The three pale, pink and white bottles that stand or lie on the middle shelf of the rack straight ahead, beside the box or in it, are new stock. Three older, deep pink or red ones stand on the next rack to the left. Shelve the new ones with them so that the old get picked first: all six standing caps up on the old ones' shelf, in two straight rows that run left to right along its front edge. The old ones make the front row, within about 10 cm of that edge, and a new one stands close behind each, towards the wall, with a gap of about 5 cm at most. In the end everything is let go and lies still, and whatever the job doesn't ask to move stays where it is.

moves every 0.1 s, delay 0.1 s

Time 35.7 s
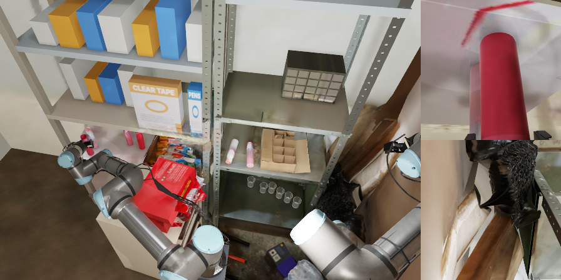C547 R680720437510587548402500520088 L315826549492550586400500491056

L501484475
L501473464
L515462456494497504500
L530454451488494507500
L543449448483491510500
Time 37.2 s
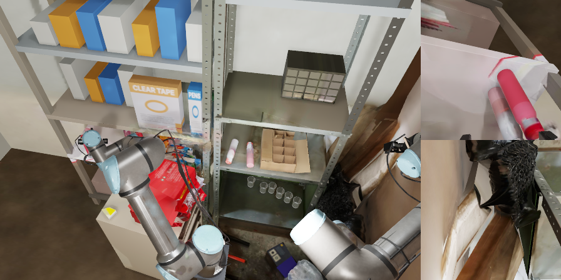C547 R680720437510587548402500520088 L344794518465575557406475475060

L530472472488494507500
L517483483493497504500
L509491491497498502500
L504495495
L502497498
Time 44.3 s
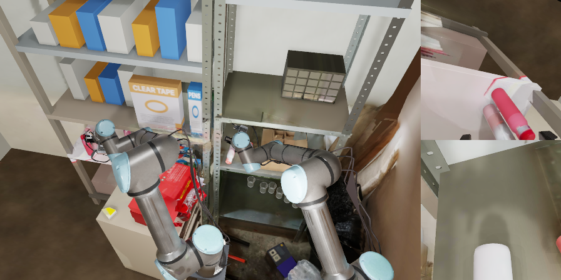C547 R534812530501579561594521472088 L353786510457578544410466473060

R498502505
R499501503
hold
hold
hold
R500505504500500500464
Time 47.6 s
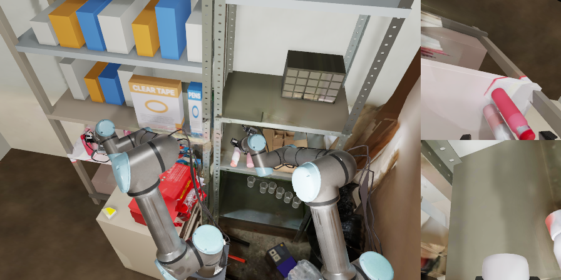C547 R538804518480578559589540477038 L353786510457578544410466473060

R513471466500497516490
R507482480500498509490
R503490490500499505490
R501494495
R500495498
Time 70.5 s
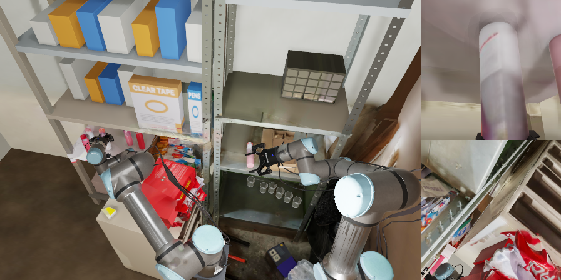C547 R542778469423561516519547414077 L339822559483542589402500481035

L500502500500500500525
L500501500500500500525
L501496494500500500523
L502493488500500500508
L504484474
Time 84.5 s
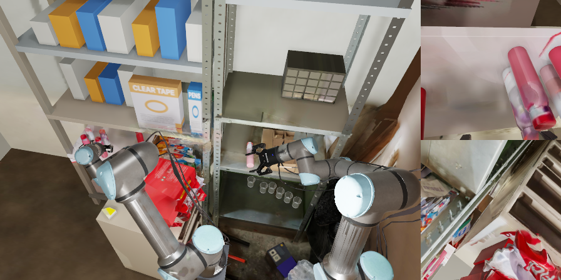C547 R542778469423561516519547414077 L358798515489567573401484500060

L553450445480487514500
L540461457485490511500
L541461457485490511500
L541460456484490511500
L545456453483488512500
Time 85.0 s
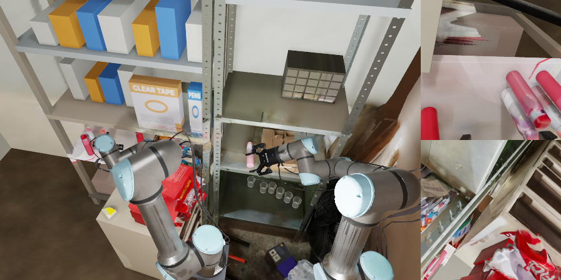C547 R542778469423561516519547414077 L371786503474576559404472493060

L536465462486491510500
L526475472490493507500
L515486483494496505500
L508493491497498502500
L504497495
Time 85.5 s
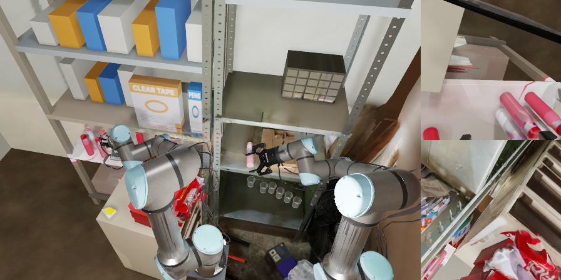C547 R542778469423561516519547414077 L381776493462581545408463489060

L502498497
L501499498
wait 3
R500501501
R500507504501499496500
R500515508504497491500
R500524514506495485500
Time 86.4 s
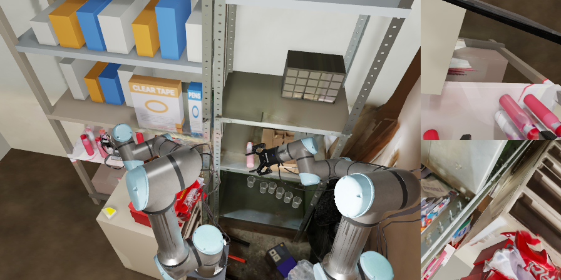C547 R542779469423562516520547414077 L381776492462581545408463489060

R501534519509492479500
R503542524512489473500
R505548527514485467500
R508551530515482462500
R510552531516478458500
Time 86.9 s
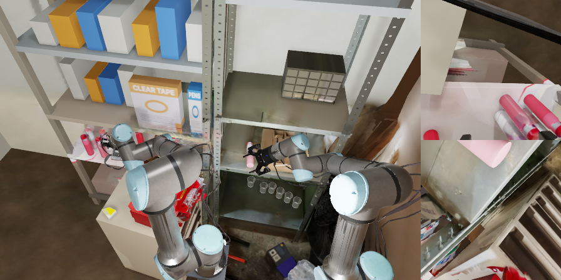C547 R542789475437576518538550422077 L381776492462581545408463489060

R512550532516475455500
R514546532516472453500
R515539532515470451500
R515531531513469450500
R514523530512468450500
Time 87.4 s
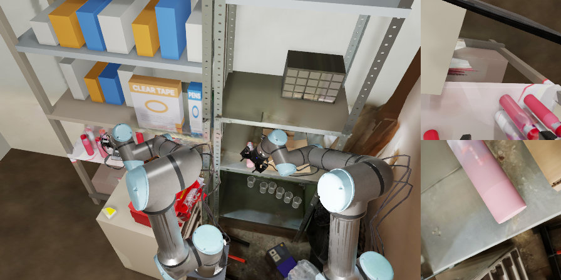C547 R546805485476594522579533448077 L381776492462581545408463489060

R512515529510468451500
R509507527508469453500
R506500524507471456500
R504495521505474461500
R501492518504477466500
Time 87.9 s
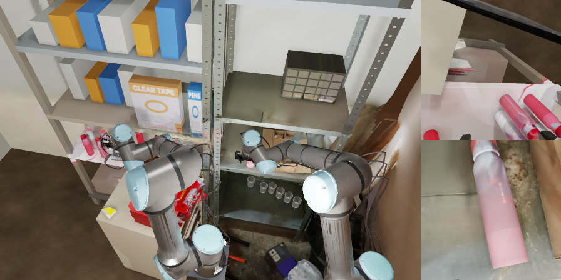C547 R549808494514594532597493479077 L381776492462581545408463489060

R500492514503482472500
R499493510502487480500
R499496507501492487500
R499498504501495492500
R499499502500497496500
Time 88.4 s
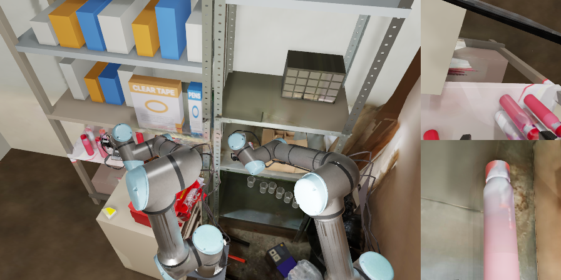C547 R549806497529588538596472492077 L381776492462581545408463489060

hold
hold
hold
hold
R502506502500500500475
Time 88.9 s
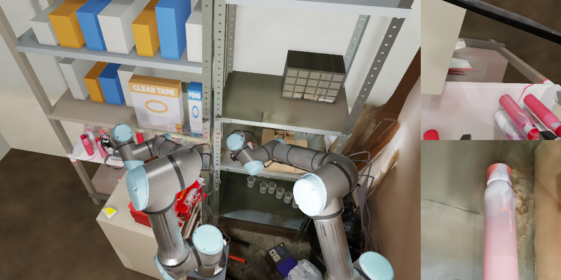C547 R549805497531587539595469494077 L381776492462581545408463489060

R504511504500500500475
R506516506500500500475
R508520508
R507518507500500500486
R507519507
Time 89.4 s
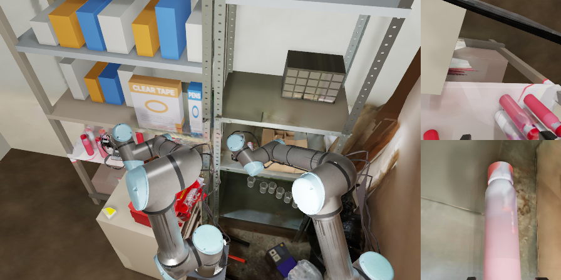C547 R550808499531587539595469494051 L381776492462581545408463489060

R508520507
R508521508
R509521508
R508519507
R507517506
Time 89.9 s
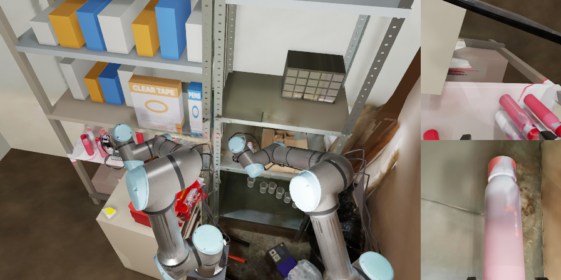C547 R552815501531587539595469495051 L381776492462581545408463489060

R506516506
R505512504500501500467
R504508503500501500467
R503505501500501500467
R502503501
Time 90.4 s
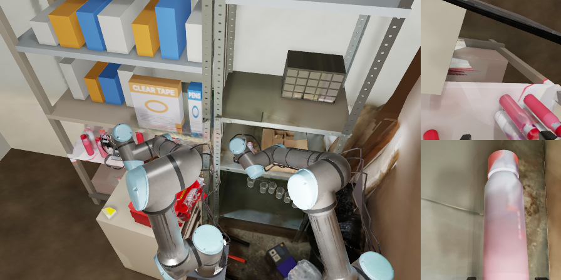C547 R553818502531587539595469494046 L381776492462581545408463489060

R501501501500500500479
R501501500500500500480
R501501500500500500480
R501501500500500500480
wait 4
R500483494
R499465488
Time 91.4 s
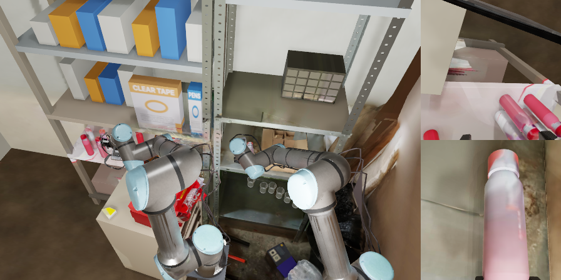C547 R553818503531587539595469494038 L381776492462581545408463489060

R499465488
R497469491
R498480494
R498488497
R499493498
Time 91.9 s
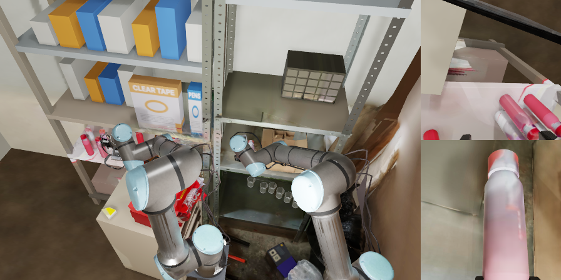C547 R553811500531587538595469494038 L381776492462581545408463489060

R499495499
R499496499
R499496499
R499496500
R499497500
R499498500
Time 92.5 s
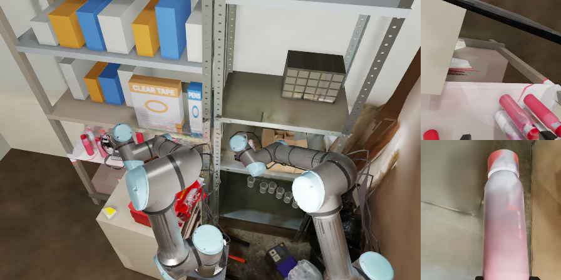C547 R553810500531587539595469494038 L381776492462581545408463489060

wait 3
R497496496501501500490
R491490483503502497490
R483480465506504494490
R474468443510506490490
R467454422516507487490
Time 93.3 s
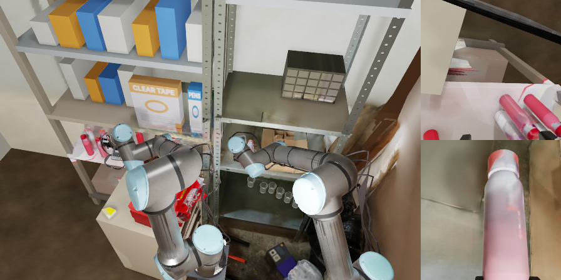C547 R550807495534585541594466491038 L381776492462581545408463489060

R462440406522507486490
R460428394528505485490
R469441416523503489490
R470436413526501490490
R471432413529499493490
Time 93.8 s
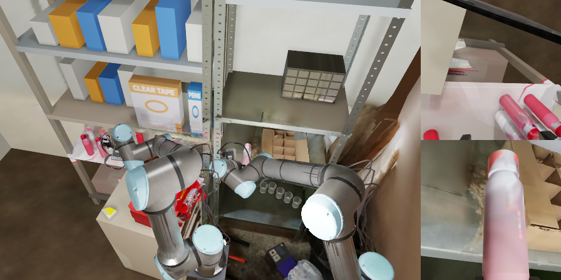C547 R541791470547570554588458478038 L381776492462581545408463489060

R470427410532496494490
R471427412533494496490
R475434422530493498490
R481449440523493500490
R487466460515495500490
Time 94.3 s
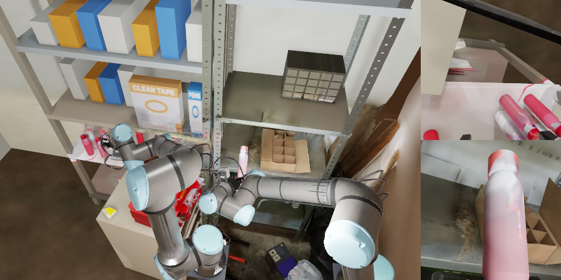C547 R533769442547545576587464468038 L381776492462581545408463489060

R493480477509497500490
R496490488504498500490
R498496495
R499498498
hold
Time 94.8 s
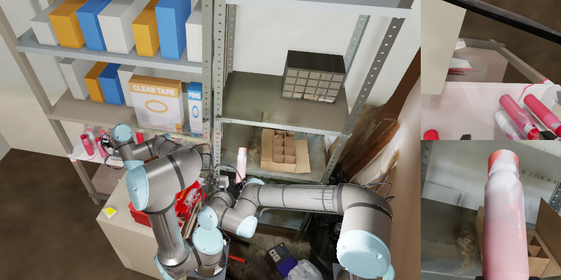C547 R531764436544540580589466468038 L381776492462581545408463489060

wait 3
L505501501500501500500
L517502505498505497500
L537505510496510494500
L562508514494516489500
L589509516492522484500
L615509514489527480500
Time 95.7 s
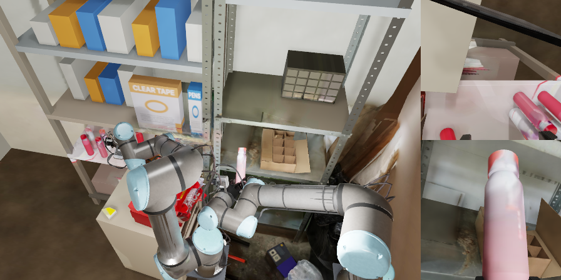C547 R531764436544540581589466468038 L389777494469584545406467497060

L638508508487531475500
L613505503489525480500
L626501494488528477500
L638496483486530474500
L612495483489524479500
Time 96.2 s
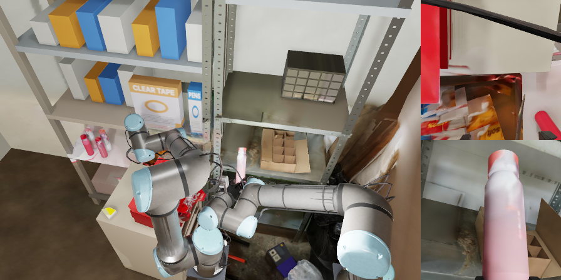C547 R531764436544540581589466468038 L424779498501592540404490526060

L628489472487527476500
L638481459485528473500
L611483464488522478500
L622475452486524474500
L625467441484524472500
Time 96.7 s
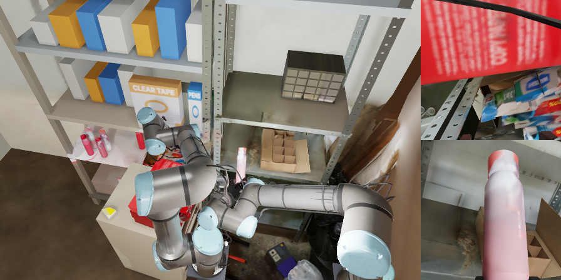C547 R531764436544540581589466468038 L462776491534591523416518551060

L599472451487519477500
L604464442485520475500
L602457436484519474500
L604450429483519473500
L580459442486515479500
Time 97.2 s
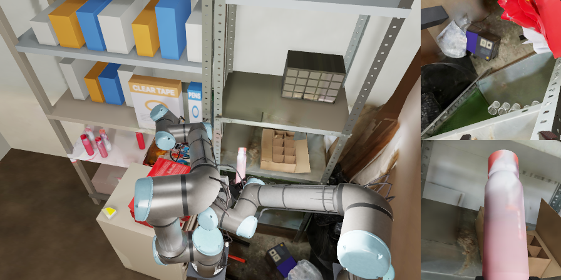C547 R531764436544540581589466468038 L495766476560580500437546562060

L574457442486513480500
L565459446486511481500
L559459449487510482500
L550463455488508485500
L537471465491506488500
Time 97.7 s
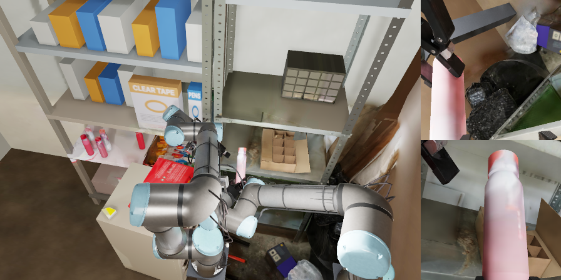C547 R531764436544540581589466468038 L520752458576562479461569561060

L524481477494504493500
L514489486497502496500
L507494493498501498500
L503497497
L502499498
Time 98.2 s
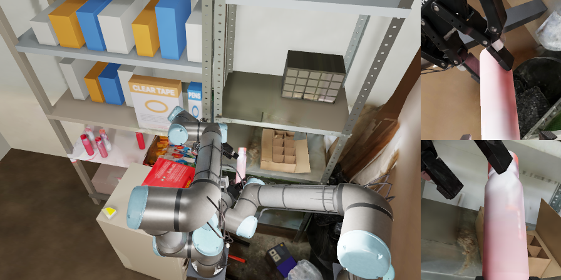C547 R531764436544540581589466468038 L526747453579556474467574559060

hold
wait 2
L506503499
L517511497
L529517494
L531519493
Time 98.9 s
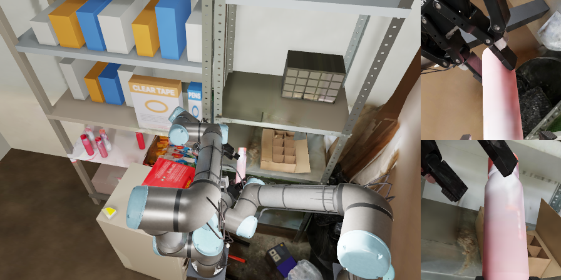C547 R531764436544540581589466468038 L529749452579556474467574559060

L525515494
L517510495
L509505497
L505503498
L502501499
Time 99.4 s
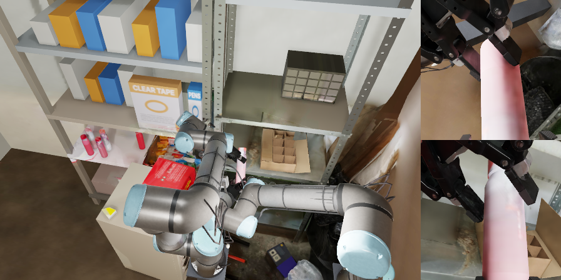C547 R531764436544540581589466468038 L535752451579556474467574559060

hold
hold
hold
L500500501501500499460
L500500501501500499460
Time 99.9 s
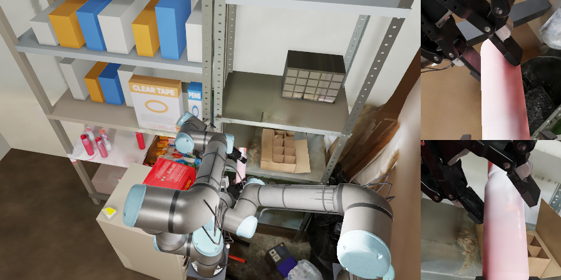C547 R531764436544540581589466468038 L535753451579556474467574559060

L500500501501500499460
hold
L500500500500500500466
L500500500500500500481
L500500500500500500482
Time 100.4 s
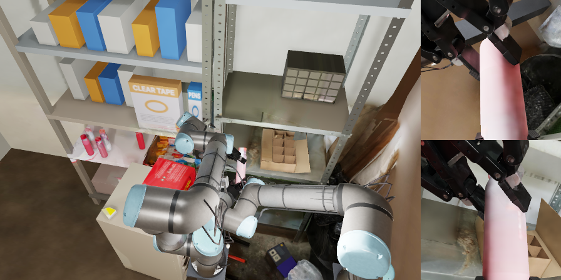C547 R531764436544540581589466468038 L535752451579555474468574559036

L500500500500500500482
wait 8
R500500500500500500538
R500500500500500500538
R500500500500500500538
R500500500500500500538
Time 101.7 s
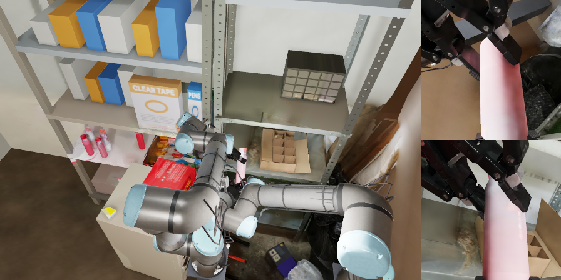C547 R531764436544540581589466468041 L535753451579555474468574559035

R500500500500500500532
R500500500500500500516
L500498501501500499490
L499496502502499497490
L498492505503498495490
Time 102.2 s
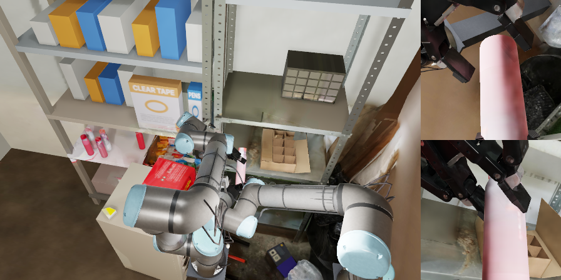C547 R531764436544540581589466468076 L535753451579555474468574559035

L497489507504497493490
L497488507505497492490
L496488507505497492490
L496488507505497492490
L497489506504498492490
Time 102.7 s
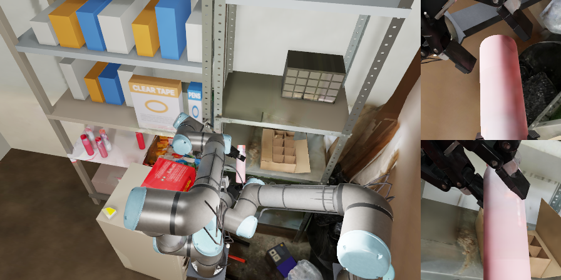C547 R531764436544540581589466468076 L534749453584551479471573562035

L497490506504498493490
L497491505504498493490
L497492505503498494490
L498494504503498495490
L498494504503498496490
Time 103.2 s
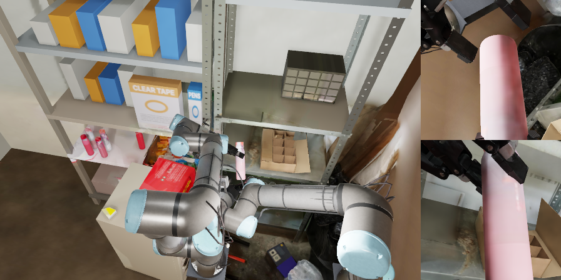C547 R531764436544540581589466468076 L533746454587546482475572564035

L498495504502499496490
L498495503502499496490
L498495503502499496490
L499496503502499497490
L499496503502499497490
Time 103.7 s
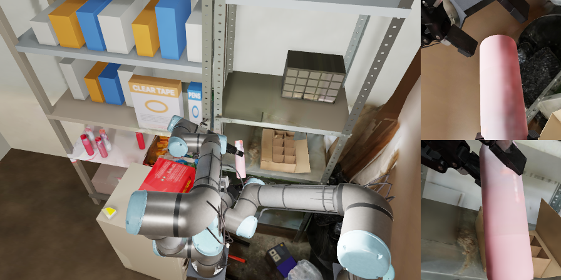C547 R531764436544540581589466468076 L533744456589543485477572566035

L499497503502499497490
L499497502501499497490
L499497502501499497490
L499497502
L499497502501499498490
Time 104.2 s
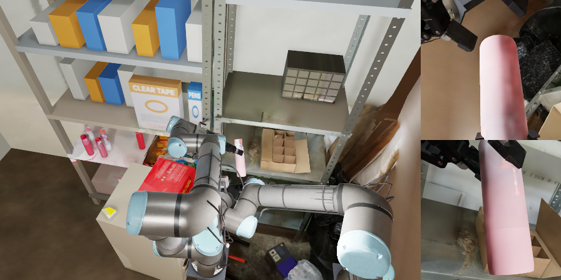C547 R531764436544540581589466468076 L532743456590540487478571567035

L499497502501499498490
L499497502502499498490
L499497502502499497490
L499497502502499497490
L499498501
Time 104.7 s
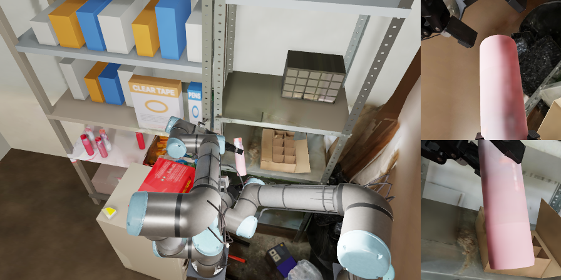C547 R531764436544540581589466468076 L532742457591539488479570568035

hold
hold
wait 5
L495501506501499501490
L482505521504495503490
L459512543509490506490
